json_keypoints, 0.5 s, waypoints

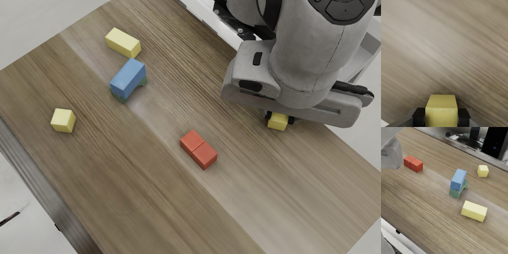R 174 205 28, -5 -3 -100, 54 -84 0, 28. Camera 470 323 558, -29 -34 -90, -75 66 -1
{"arm": {"points": [179.5, 208.1, 147.9, 160.7, 225.3, 28.2, 186.7, 185.0, 28.0]}}

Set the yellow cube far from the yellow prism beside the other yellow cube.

{"arm": {"points": [195.5, 207.9, 184.8, 170.6, 215.2, 65.6, 189.5, 176.1, 67.2]}}
